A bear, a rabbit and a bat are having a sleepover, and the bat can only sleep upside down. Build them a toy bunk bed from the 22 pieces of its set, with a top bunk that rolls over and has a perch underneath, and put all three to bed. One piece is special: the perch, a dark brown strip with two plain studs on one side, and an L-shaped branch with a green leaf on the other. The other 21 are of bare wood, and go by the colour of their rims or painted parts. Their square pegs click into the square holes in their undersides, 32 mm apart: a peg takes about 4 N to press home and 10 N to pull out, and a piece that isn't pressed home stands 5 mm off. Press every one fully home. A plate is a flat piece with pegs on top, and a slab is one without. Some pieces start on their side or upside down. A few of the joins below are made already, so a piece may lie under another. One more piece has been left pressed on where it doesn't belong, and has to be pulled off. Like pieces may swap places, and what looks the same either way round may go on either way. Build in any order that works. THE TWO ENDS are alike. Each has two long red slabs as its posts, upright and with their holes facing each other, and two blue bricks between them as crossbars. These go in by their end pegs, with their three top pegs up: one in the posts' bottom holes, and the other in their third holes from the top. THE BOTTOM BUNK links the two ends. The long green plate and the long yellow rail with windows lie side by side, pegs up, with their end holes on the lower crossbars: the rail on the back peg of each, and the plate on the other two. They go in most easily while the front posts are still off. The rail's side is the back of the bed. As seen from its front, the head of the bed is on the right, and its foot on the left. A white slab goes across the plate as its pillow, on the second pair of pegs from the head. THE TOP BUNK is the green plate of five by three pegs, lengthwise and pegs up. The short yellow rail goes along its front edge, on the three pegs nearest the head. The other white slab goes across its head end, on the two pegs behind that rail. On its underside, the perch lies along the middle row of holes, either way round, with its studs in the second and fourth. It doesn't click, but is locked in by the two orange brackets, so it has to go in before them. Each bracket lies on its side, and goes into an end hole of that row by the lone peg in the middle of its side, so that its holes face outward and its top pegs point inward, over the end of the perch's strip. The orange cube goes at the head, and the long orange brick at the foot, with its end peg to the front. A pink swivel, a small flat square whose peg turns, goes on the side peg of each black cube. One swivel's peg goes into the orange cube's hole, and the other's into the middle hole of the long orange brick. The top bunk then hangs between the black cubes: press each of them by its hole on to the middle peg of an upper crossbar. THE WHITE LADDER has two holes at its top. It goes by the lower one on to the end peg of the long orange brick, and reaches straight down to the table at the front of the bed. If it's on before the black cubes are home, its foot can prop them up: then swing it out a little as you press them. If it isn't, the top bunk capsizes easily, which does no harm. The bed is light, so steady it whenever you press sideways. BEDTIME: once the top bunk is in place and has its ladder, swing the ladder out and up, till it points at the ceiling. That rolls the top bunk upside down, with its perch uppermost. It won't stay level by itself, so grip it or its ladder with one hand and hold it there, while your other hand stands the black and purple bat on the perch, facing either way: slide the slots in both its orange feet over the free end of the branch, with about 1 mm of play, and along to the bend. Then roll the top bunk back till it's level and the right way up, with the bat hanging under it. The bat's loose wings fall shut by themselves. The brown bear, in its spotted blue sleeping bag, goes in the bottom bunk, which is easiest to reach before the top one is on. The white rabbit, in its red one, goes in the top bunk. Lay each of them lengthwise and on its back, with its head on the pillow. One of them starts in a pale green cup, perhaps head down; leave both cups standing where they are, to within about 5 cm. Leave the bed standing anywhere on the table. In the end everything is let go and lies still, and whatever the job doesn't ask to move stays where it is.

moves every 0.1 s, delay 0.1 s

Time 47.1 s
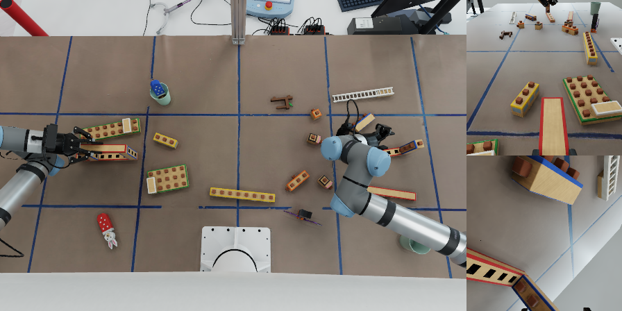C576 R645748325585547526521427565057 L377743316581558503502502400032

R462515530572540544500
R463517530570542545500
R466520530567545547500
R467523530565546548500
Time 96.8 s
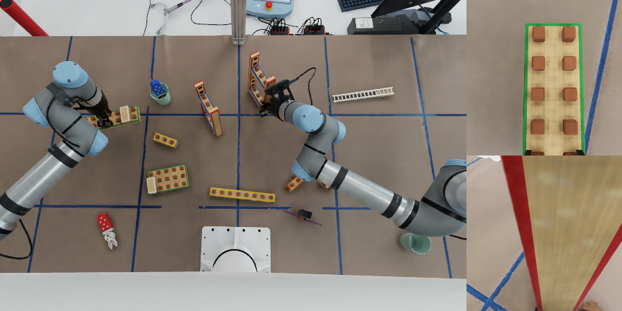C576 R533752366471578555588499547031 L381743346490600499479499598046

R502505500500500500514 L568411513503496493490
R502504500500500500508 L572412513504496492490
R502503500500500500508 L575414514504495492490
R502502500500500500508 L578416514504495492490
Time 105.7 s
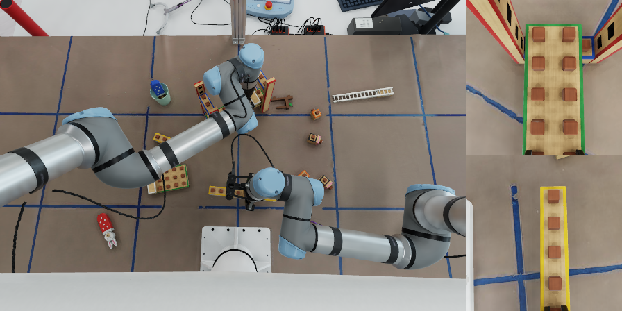C576 R512756274484599502510500599013 L506759365488599494453500588046

L503503496
L502502496
L502502497500499499490
L501501498
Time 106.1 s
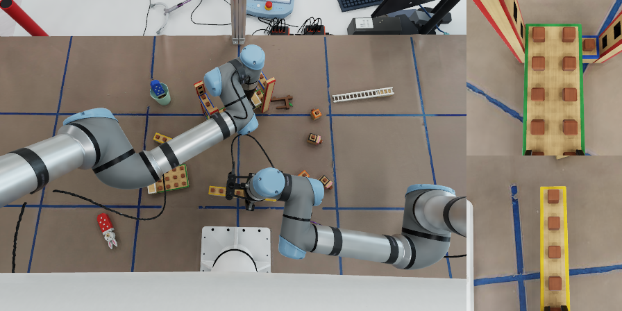C576 R512756274484599502510500599013 L507759364488599494452500588046

L500501498
L499502499
L499502499
L499502499
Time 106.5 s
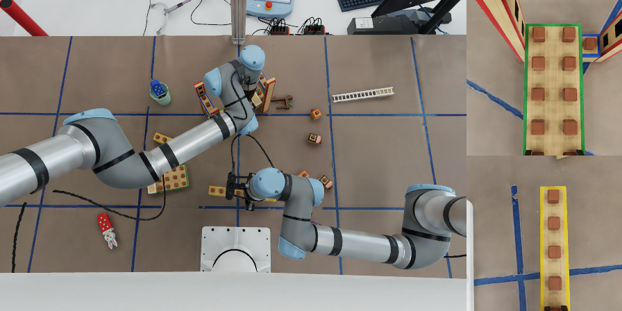C576 R512756274484599502510500599013 L507759364488599494452500588046

L499502499
L499502499
L498502499
L498501499
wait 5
L500500501
hold
L500501501
hold
L500501500
hold
L501501500
L501503500
L501504500
L500505500
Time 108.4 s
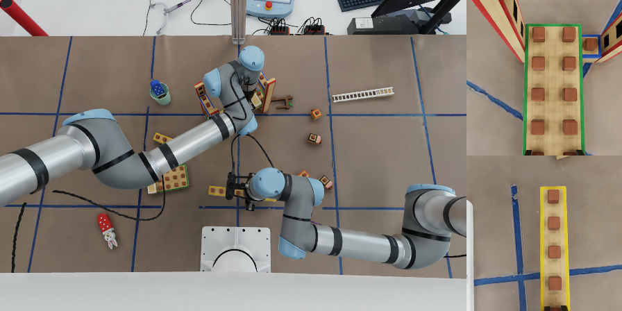C576 R512756274484599502510500599013 L507760363488599493452500587046

L501505500
L501504501
L501504501
L501502500
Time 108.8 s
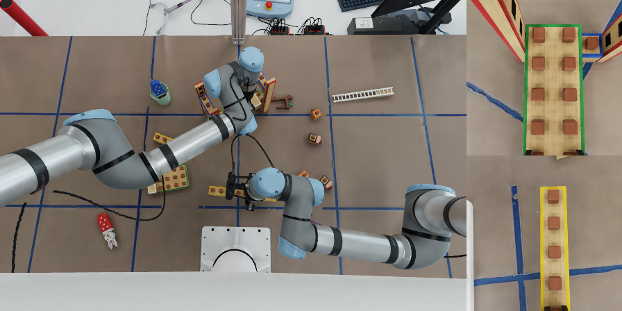C576 R512756274484599502510500599013 L507761363489599493452500587046

hold
hold
hold
hold
hold
hold
hold
L501499500
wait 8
L500500501
L500501501
hold
L500502501
L500502501
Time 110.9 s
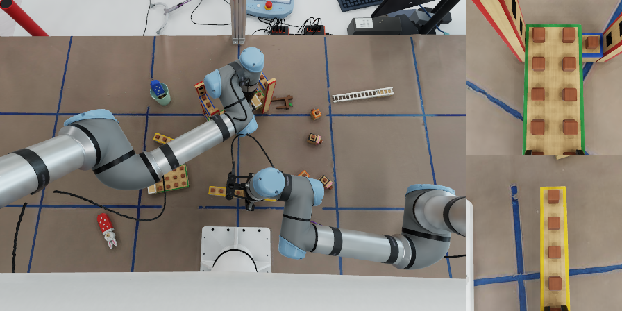C576 R512756274484599502510500599013 L507762363488599493452500587046

L500502501
hold
hold
hold
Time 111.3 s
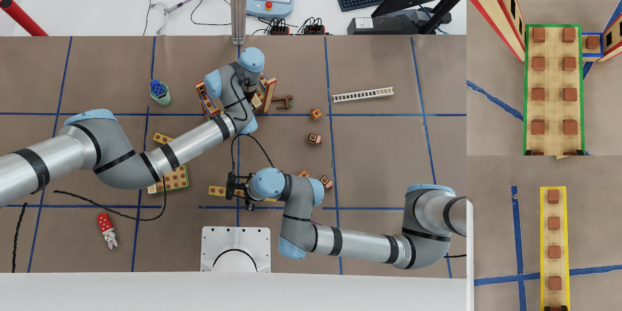C576 R512756274484599502510500599013 L507762363489599493452500587046

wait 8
L500501500
L499502499
L499503499
L498504498
L498505498
L497506498
L497507498
L497507497
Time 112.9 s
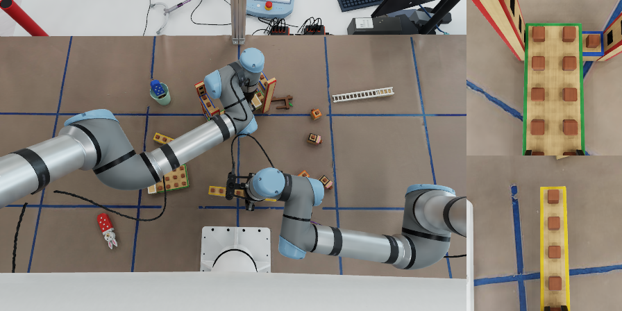C576 R512756274484599502510500599013 L507762364489599494452500588046

L496507497
L496508497
L496508497499499501490
L495508497
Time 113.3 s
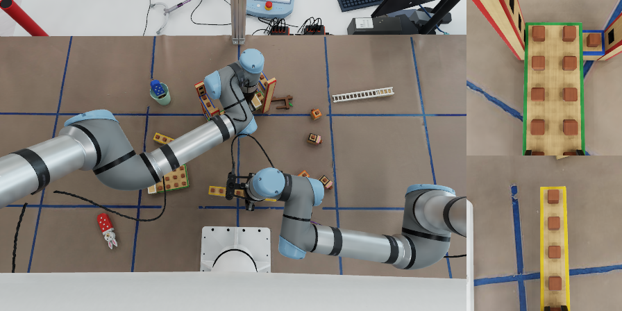C576 R512756274484599502510500599013 L507763364489599494452500588046

L495508496
L495508496
L500500500500500500490
hold
L500499500
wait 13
L500500500500500500514
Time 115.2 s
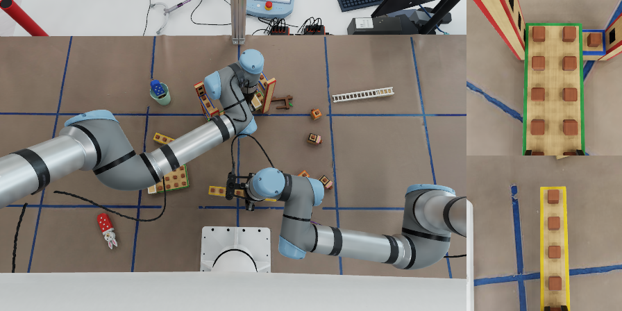C576 R512756274484599502510500599013 L507763363489599494452500587046

L500500500500500500508
L500500500500500500508
L500500500500500500508
L500499500500500500507
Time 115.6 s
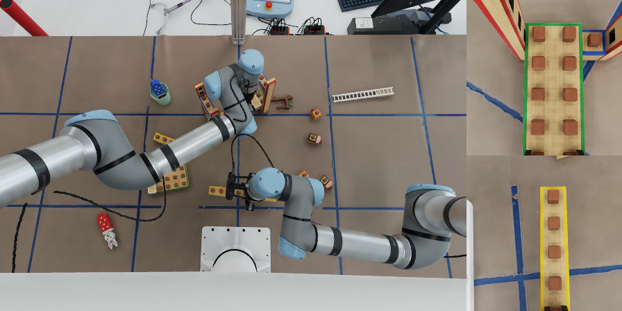C576 R512756274484599502510500599013 L507763363489599494452500587051

L500497500
L501492501
L501488501
L501477502
